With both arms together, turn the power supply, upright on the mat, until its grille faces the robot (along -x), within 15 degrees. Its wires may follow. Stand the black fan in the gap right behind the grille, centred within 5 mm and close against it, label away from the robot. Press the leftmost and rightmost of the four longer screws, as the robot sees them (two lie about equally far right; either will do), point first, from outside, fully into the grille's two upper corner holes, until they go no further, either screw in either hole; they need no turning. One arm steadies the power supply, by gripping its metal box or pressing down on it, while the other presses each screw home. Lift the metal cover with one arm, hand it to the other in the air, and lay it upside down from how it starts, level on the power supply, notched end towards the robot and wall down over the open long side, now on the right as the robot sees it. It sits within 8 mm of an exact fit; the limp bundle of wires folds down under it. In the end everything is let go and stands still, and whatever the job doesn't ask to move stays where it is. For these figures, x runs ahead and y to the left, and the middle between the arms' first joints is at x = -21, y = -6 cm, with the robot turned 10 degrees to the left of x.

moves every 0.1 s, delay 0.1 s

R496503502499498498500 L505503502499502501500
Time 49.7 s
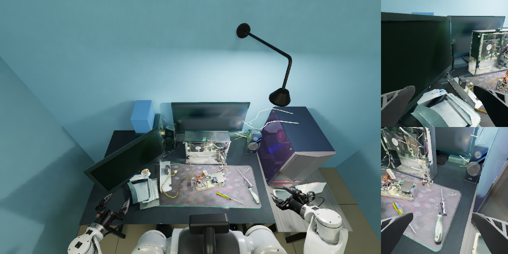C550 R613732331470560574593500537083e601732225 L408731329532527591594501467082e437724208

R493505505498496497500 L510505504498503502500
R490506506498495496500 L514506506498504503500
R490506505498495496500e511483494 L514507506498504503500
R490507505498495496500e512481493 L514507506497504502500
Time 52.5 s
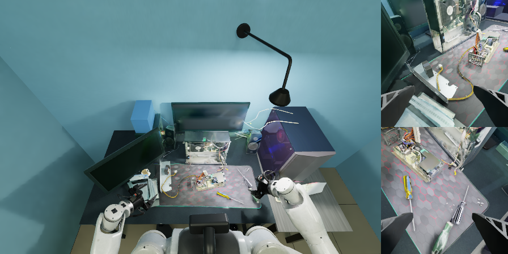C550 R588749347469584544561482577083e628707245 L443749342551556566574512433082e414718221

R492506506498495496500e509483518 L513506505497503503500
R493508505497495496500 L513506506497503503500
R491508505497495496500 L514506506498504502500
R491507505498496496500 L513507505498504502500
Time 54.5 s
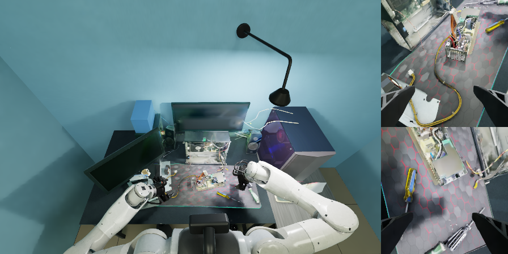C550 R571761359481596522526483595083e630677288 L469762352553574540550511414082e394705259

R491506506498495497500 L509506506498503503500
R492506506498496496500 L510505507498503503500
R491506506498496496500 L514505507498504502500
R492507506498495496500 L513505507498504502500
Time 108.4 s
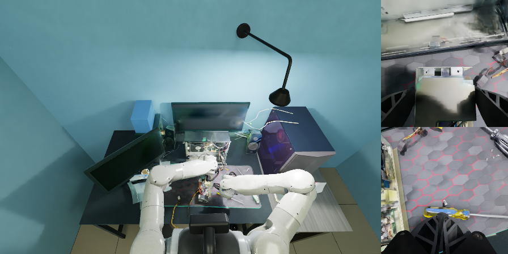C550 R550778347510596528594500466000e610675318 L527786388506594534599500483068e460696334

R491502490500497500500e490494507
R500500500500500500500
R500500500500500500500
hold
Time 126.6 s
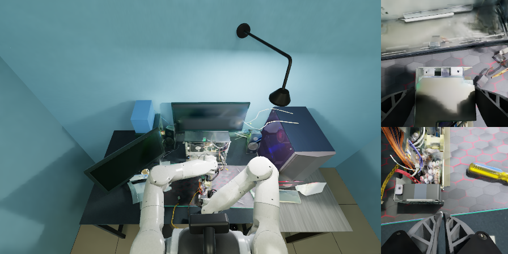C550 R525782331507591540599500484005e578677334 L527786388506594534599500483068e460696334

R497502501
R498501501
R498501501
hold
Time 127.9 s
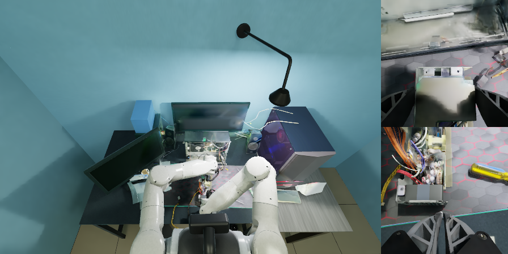C550 R524783332507591540599499483005e576677335 L527786388506594534599500483068e460696334

R501499507
R501499507
R501500506
R500500506
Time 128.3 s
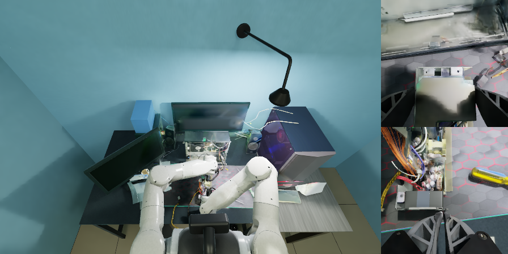C550 R524783334507591540599500483005e577677334 L527786388506594534599500483068e460696334

R501500505
R501500504
R501500505
R501500506501500500497
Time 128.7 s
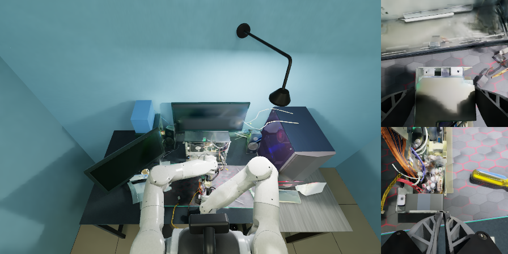C550 R524783335507591540599499484005e578677334 L527786388506594534599500483068e460696334

R501500507
R501500508
R501500508
R501500508
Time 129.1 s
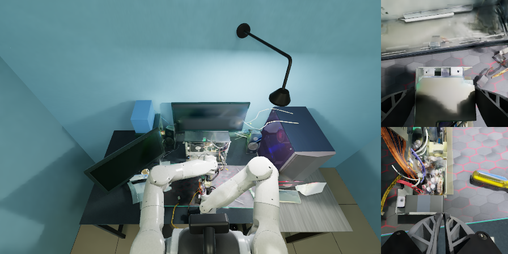C550 R525783335507591540599499484005e578677334 L527786388506594534599500483068e460696334

R501500508
R501500508
R501500508
R501499509
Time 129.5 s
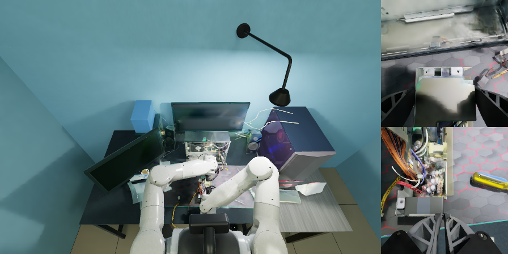C550 R525783336507592540599499484005e579677334 L527786389505594534599500484068e460696334

R502499510
R502499509
R502500509 L501500498
R502500508 L501500498
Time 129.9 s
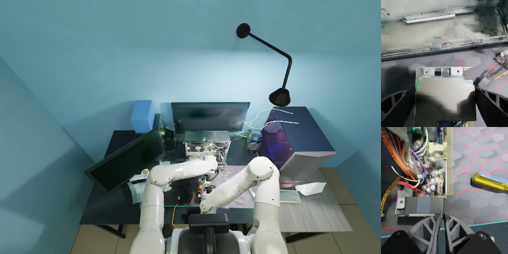C550 R524783336507592539599499485005e579676334 L527785389505594534599500484068e460696334

R502499508 L502500498
R502499508 L502500497
R502499508 L502500497
R502500508 L502500497
R502499508 L502500497
R502499508 L502501497
R501500504 L502501497
R501500501 L502500497
R501500499 L502500497
L502500497
R500500500501500500514 L502500498
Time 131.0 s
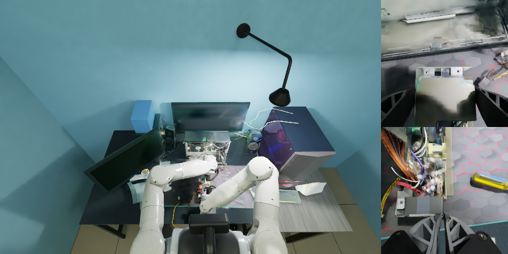C550 R525783336507591540599500483005e578677334 L527786389505594534599500484068e460696334

R500500501501500500513 L501500498
R501500501500500500509
hold
hold
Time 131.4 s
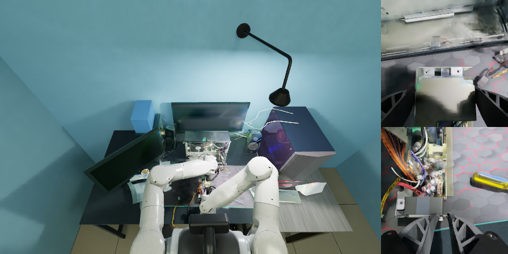C550 R525783336507591541599500484016e578677334 L527786389505594534599500483068e460696334

hold
R499492492
R498484484
R497487486
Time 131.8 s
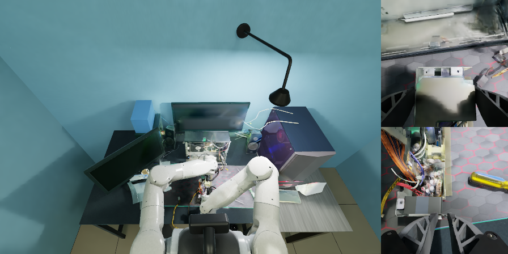C550 R525780333508591541598500482016e578676334 L527786388506594534599500483068e460696334

R498495495
hold
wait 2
R500500499500500500495
R500500499500500500495
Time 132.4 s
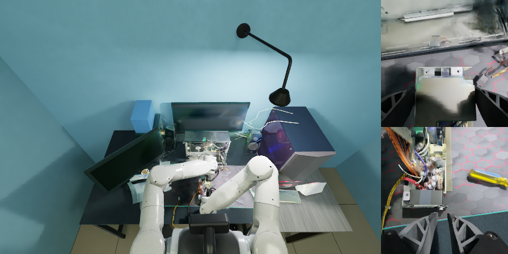C550 R524779332507591541599500483015e577675334 L527786388506594534599500483068e460696334

hold
hold
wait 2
R516487511499504500500
R532473522498508501500
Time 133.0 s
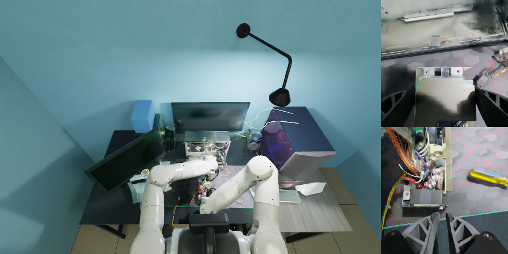C550 R526778333508591540598499482012e582673332 L527786388506594534599500483068e460696334

R538467530499511501500
R537468529499510501500
R526481521500507501500e540501479
R517494514501505500500e524510489
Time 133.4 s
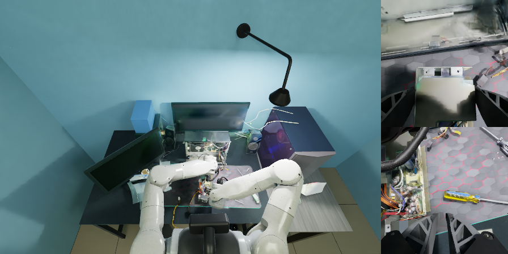C550 R541766343512592537595500469012e599667324 L527786388506594534599500483068e460696334

R511503508500504500500
R512502510500503500500
R513503509500503499500
R513502510501504499500
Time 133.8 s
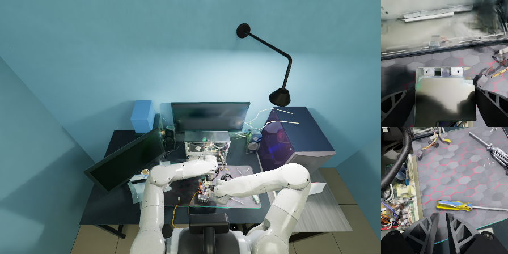C550 R545767346514592536594499465012e605669320 L527786388506594534599500483068e460696334

R509501508
R509502508501503500500
R510504509501503500500
R512505510501503499500
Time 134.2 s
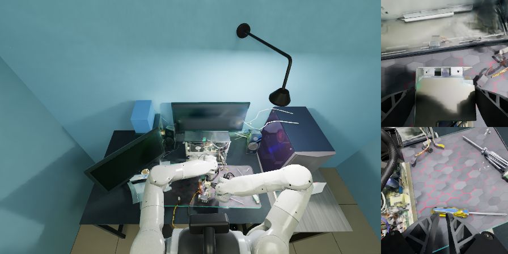C550 R549768349516591537592499461012e606669319 L527786388506594534599500483068e460696334

R512506510501503499500
R512506509501503499500
R513506509501503499500
R513506509501503500500
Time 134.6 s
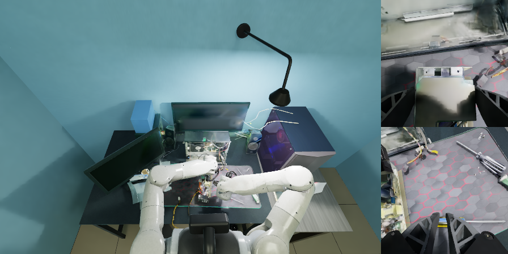C550 R554770353519590538591499458012e608670318 L527786388506594534599500483068e460696334

R512506509501503500500
R512506509501504499500
R512506509501504499500
R513506509501503499500
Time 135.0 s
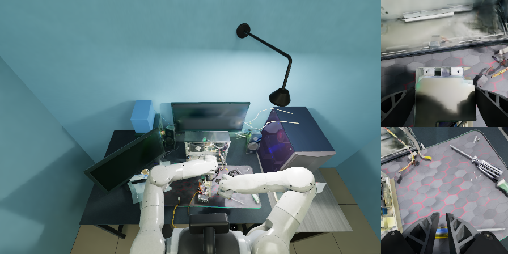C550 R558772356522590538589499454012e609671317 L527786388506594534599500483068e460696334

R513506509501503499500
R513506509501503499500
R512506509501503499500
R512506509501504500500
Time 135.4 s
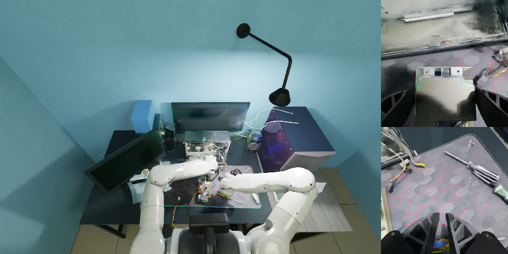C550 R563774359524589539587498450012e610672317 L527786388506594534599500483068e460696334

R512506509501504500500
R513506509501503499500
R513506509501503499500
R513506509501503499500
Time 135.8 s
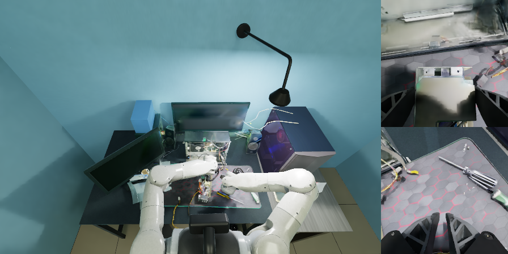C550 R567775363526588539584499446012e611673316 L527786388506594534599500483068e460696334

R513506509501503499500
R513506509501503499500
R513506509501504499500
R513506509501504499500
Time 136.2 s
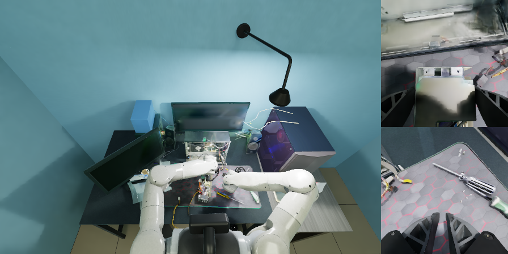C550 R572777366529587539582498443012e611674316 L527786388506594534599500483068e460696334

R513506508501503500500e498498501
R513506508501503500500e498498501
R513504510501503498500
R512505510501503499500
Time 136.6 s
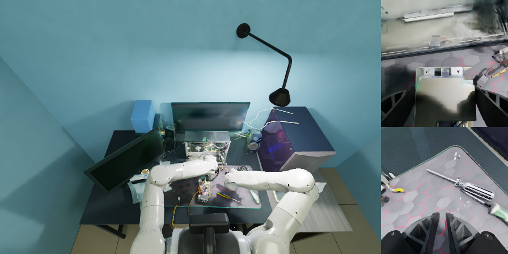C550 R576779370532586539580499439012e611674316 L527786388506594534599500483068e460696334

R513506509501503499500
R514507508501504499500
R513506509501504499500
R513506509501503499500
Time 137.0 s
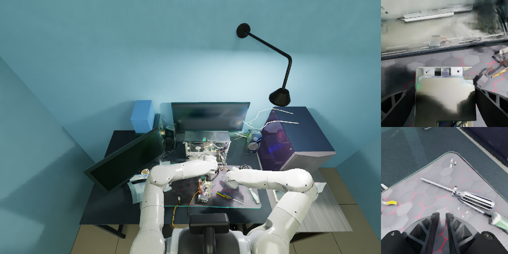C550 R581781373535585539577499436012e611675317 L527786388506594534599500483068e460696334

R512506509501503499500
R512506508
R512506508501503499500
R513506508501504499500
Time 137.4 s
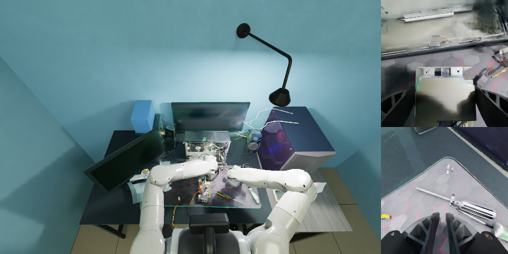C550 R586783376537584539574499433012e611677317 L527786388506594534599500483068e460696334

R512506508501503499500
R512505509501503499500
R512506509501503500500
R512506509501503500500
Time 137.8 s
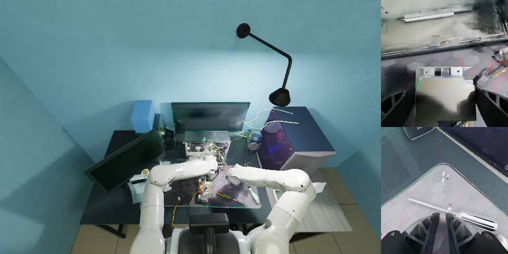C550 R591785380540583539571499429012e610678318 L527786388506594534599500483068e460696334

R512506508501503499500e495500504
R508504505e495498504
R508502506501501499500
R508502507501502499500
